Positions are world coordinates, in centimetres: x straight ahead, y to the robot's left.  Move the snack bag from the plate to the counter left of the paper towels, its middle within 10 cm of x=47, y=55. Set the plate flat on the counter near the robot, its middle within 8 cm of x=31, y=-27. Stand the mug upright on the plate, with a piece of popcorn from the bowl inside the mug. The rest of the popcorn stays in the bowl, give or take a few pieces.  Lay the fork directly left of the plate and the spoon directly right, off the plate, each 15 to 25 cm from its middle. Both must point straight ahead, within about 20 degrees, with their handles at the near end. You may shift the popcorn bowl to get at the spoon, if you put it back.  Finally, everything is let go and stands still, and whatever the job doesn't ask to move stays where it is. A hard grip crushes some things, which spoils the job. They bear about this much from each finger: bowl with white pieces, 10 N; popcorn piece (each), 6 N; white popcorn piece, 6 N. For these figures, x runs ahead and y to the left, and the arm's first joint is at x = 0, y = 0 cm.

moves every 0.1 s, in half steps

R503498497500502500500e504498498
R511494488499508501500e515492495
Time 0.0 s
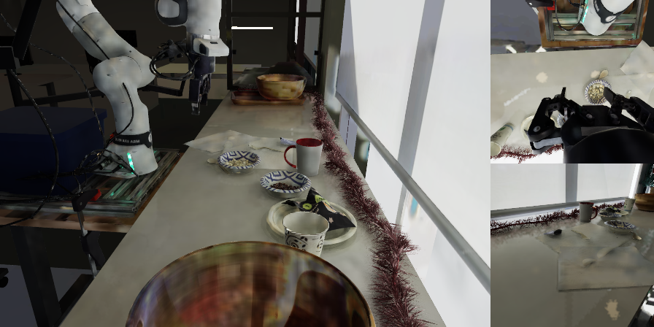C521 R465560509491599508513493599087e366463552

R524488476494516503500e535484491
R543478458492526506500e559474483
R564472439488536508500e587464476
R583468424484544512500e615458469
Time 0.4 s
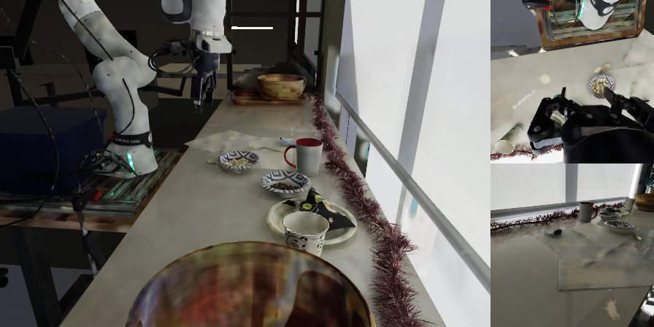C521 R470558505491599507525496597087e371460550

R601472413479552514500e641456464
R617478404477558517500e664458457
R633488396474562517500e683466451
R645498392474564517500e697480447
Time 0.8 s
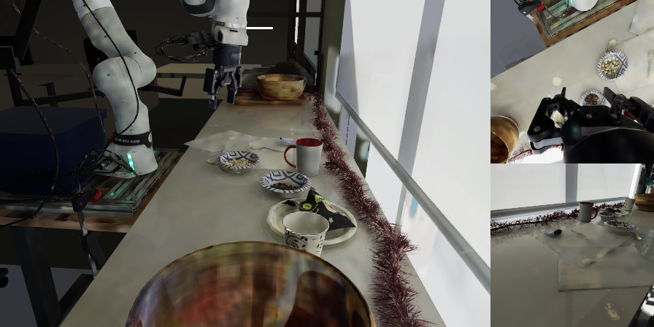C521 R485554493488599500552506585087e389456545

R657512391472566515500e707494443
R665528394471566514500e713512442
R670544398469568513500e714532441
R670560403469566510500e710550440
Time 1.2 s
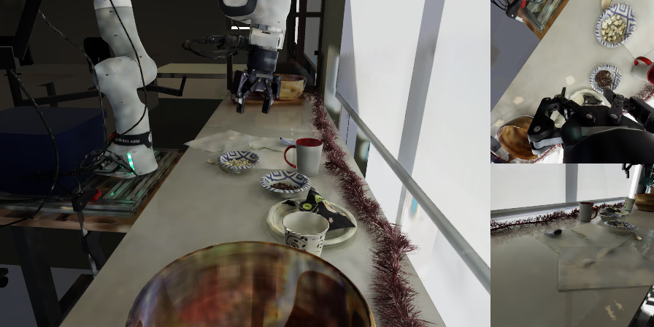C521 R507557480483598492577518562087e415456538

R666574410471566508500e700568439
R662584418471562506500e690582443
R654592427472560504500e676594447
R644598437475556501500e659602453
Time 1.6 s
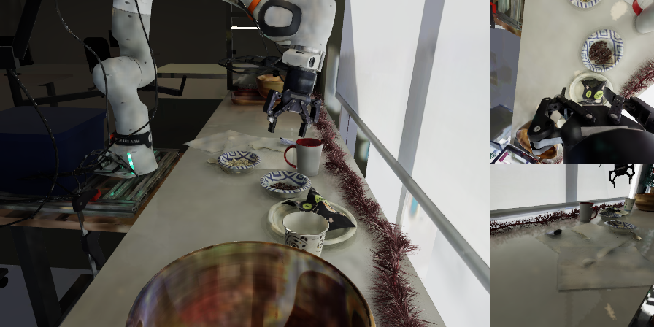C521 R528569470478597486591525532087e440465531

R629600448476550500500e641606458
R614596455479544500500e621604462
R599588463480540498500e602598469
R582576469483534498500e582588472
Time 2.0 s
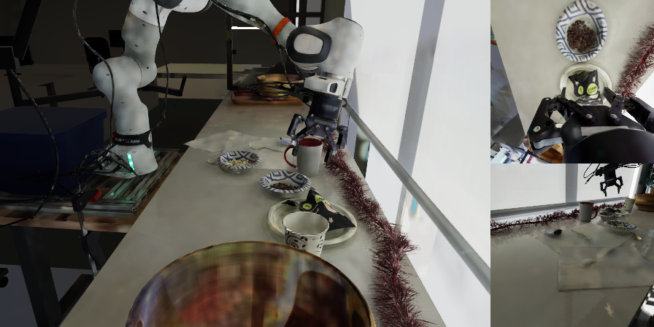C521 R542584466476595483596526509087e456478526

R565558476486526498500e564574477
R547538481489518501500e545556484
R532520483492510500500e528536487
R519506488494506500500
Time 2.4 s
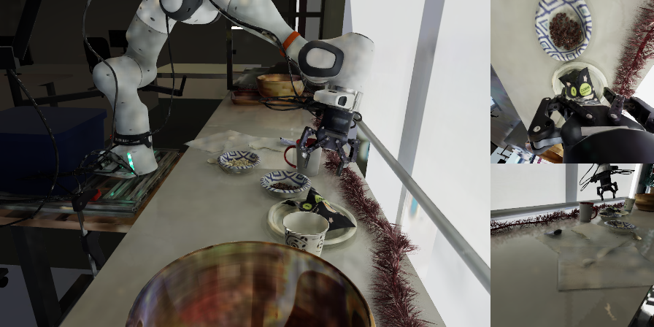C521 R549591464475595481597525500087e462485524

R511500491
R507498493
R503498494
R503500494
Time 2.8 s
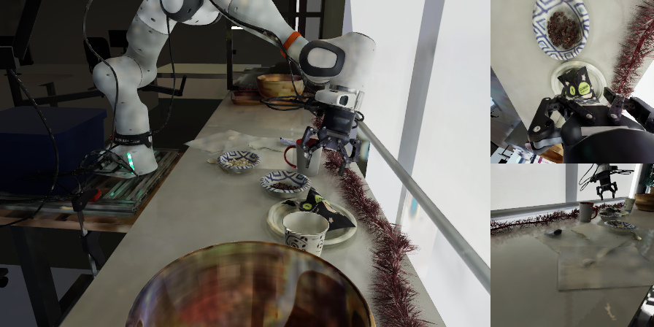C521 R549590463476595480597525499087e462485524

R501502496
R501502496
R501502496
R501502496
R501502496
R501502496
hold
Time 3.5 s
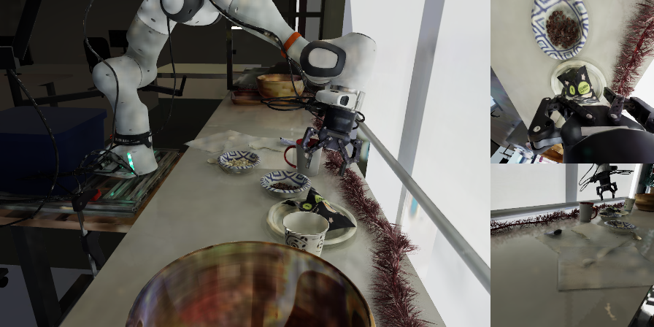C521 R550590463475595480597525498087e463486524

hold
hold
hold
hold
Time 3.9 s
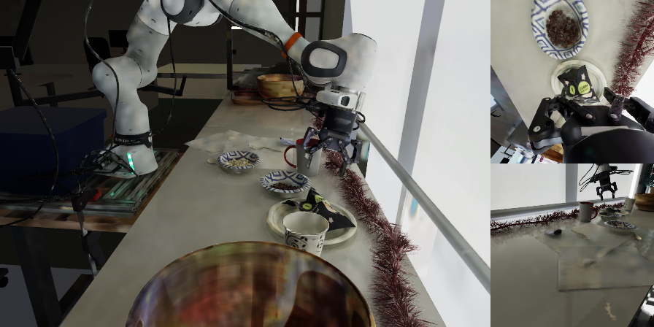C521 R550590463475595480597525498087e463486524

hold
hold
hold
R493520510513504501468
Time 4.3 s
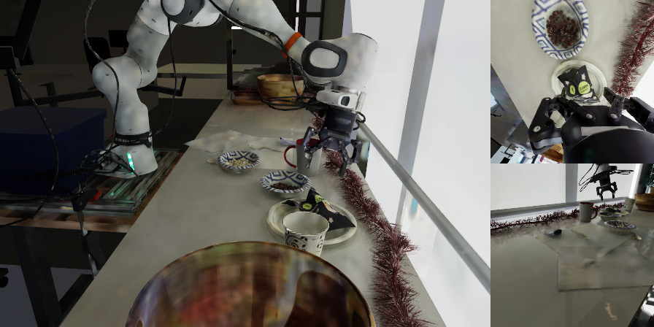C521 R549590463474594480597526498086e463487523

R488538522524506500468
R487554526531508499471
R490558526532506497481
R493550523530504497491
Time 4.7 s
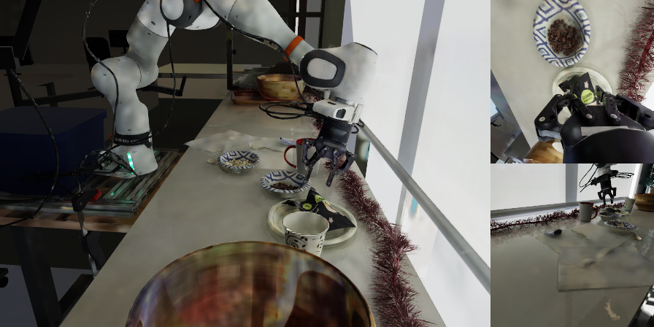C521 R547598465472596491596527495055e463489520

R498540523525502496500
R501530520520500496500
R504522517514498497500
R502520515510496495500
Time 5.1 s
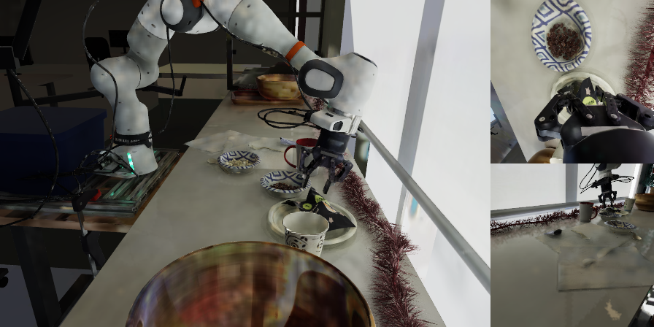C521 R545603466472596498596528495055e464491518

R502518513508496497500
R502520513508496494500
R502522510508496494500
R503518508508496494500
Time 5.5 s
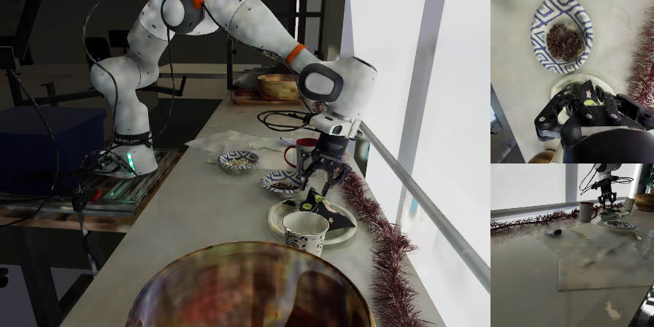C521 R545605467471596498596529496055e465492517

R503514508507496493500
R506508508507498493500
R506506508507498493500
R506504508507498493500
R506504508507498493500
R506504508507498493500
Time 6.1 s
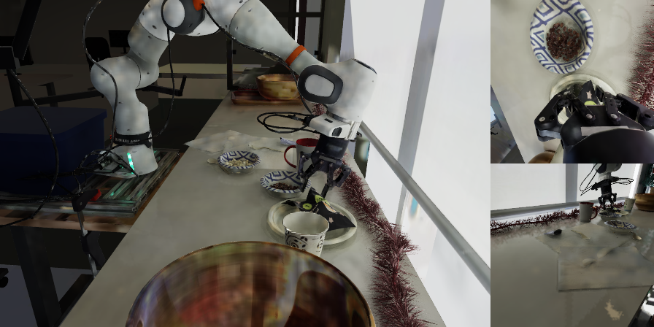C521 R545606467471596499596529496055e465492517

R506504508507498493500
R503504506505496494500
R499504504
R496502502
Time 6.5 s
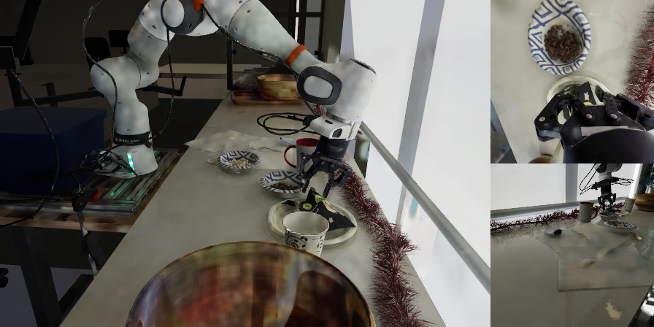C521 R546606468474596501596526498055e465492517

R494500503
R494500503
R494500503
R494500503
R494500503
R496498502
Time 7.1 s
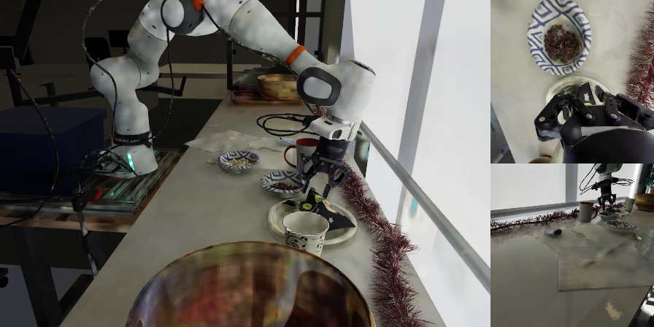C521 R546607468474597501597526498055e465492517

R496496502
R496494502
R497494500
R497494500
R497494500
R497494500
R497494500
R496494502
R496494502
R497496503
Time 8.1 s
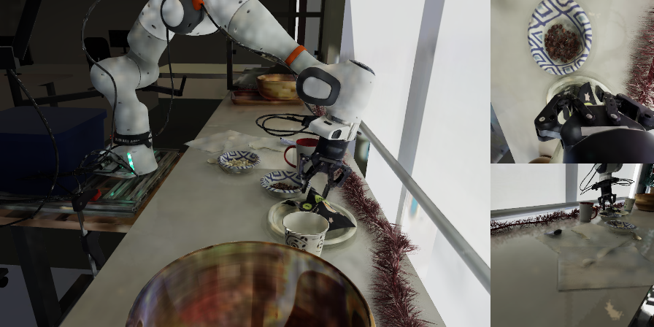C521 R546606468474597501597526498055e464492517

R497496503
R497498503
hold
hold
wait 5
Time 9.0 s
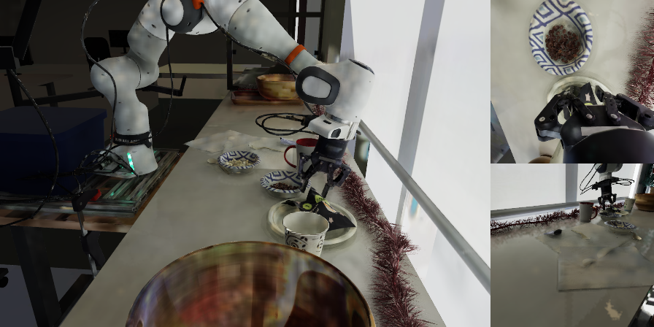C521 R545606468474597501597526499055e464491517

hold
hold
hold
R501500499500502500460
R501500499500502500460
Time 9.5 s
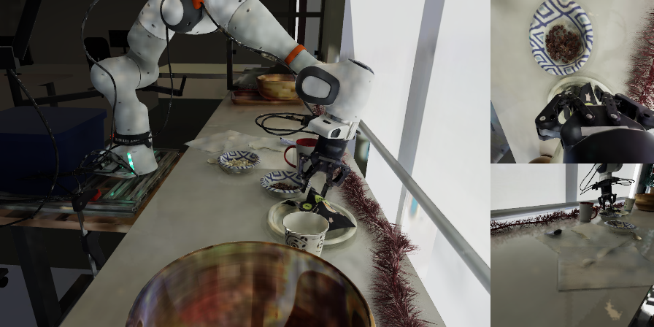C521 R545606468474597501597526498047e464491517

R501500499500500500460
R503500500499500501460
R503500500500500500468
R503500500500500500473
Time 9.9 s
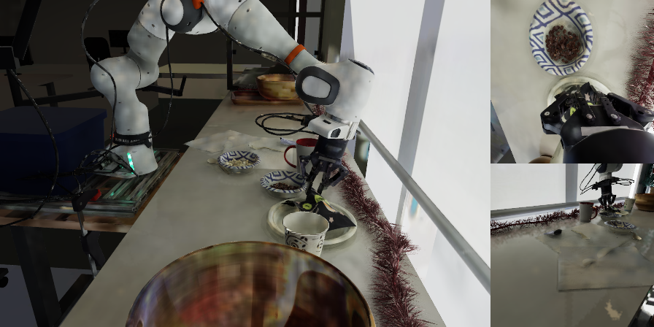C521 R545606468474597501597526498027e464491517

R501500499500500500473
R501500499500500500473
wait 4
R501480499
R501462499
R500438500
R496418502
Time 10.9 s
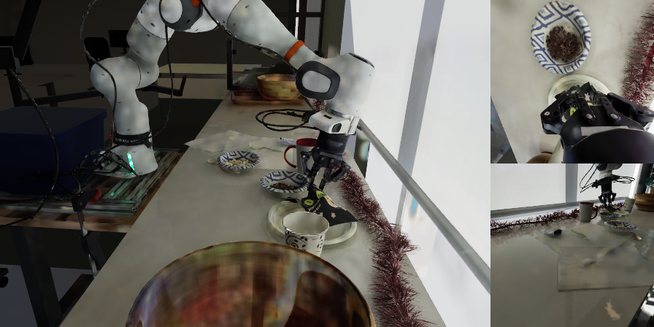C521 R546602468476597501597524498027e463489518

R486408506
R481404509
R470410516
R459418522
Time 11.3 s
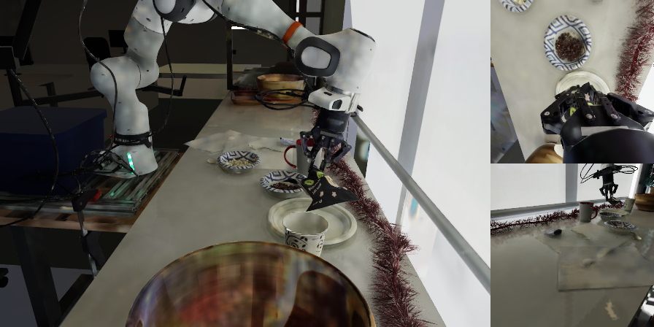C521 R545588468476597501597524498026e459483520

R447424528
R439428534
R434430534
R432430536
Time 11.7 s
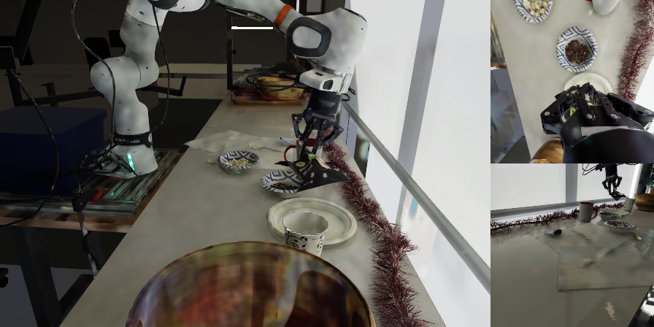C521 R539577472476597501597524498026e452476523

R431428534
R431428534
R435434530
R440440527
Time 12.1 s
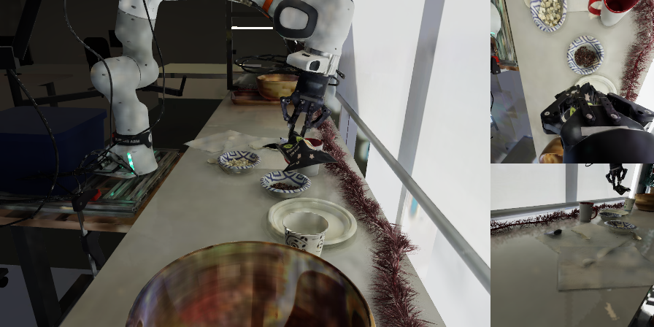C521 R532567476476597502597524498026e444469527

R456460519
R469478510
R480492504497500506490
R486498501497500506490
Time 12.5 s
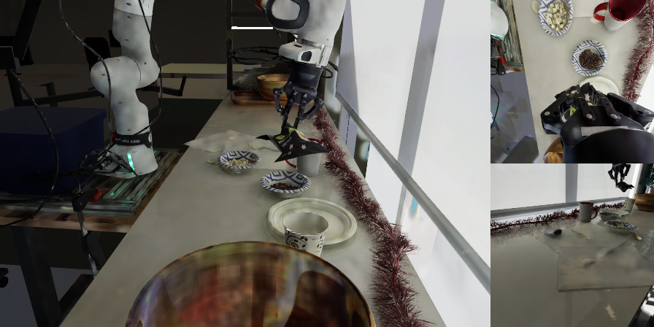C521 R528564478476597502597524498026e440465529

R491500498
R494498495
R497496494
R497494494
R497494494
R497494494
R497494494
R497494494
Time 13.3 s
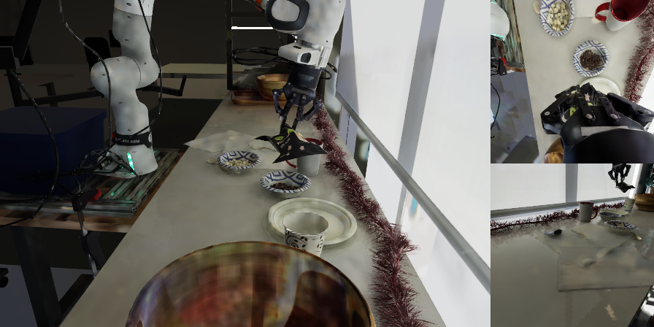C521 R527564479475597502597525499026e440465529

R498494493
R500494494
R501496496
R503496497
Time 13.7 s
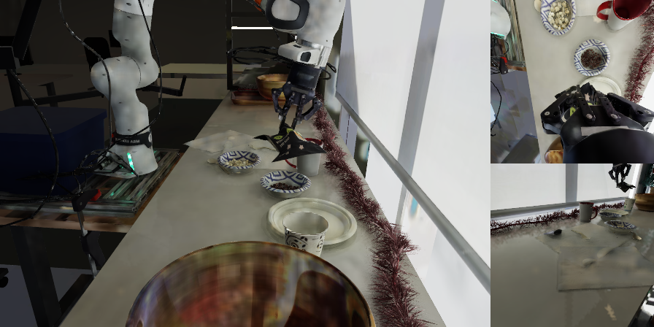C521 R526564478474597501597526499026e439465529

R503498497
R503498497
R503498497
R503498497
R503498497
R504498498
R504498498
R504498498
R513500509499498501490e507504501
R539504544497490500490e519508509
R577512600497480500490e538516521
